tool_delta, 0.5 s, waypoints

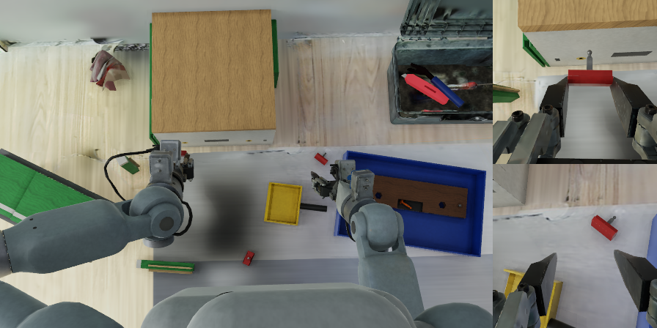R 195 1246 204, -23 83 51, 97 20 12, 53. L -159 1136 228, 0 85 53, 100 0 0, 36. Camera 1330, 0 98 18, 100 0 0

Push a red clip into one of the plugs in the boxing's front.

R511507520480491531501 L440501599503505495464
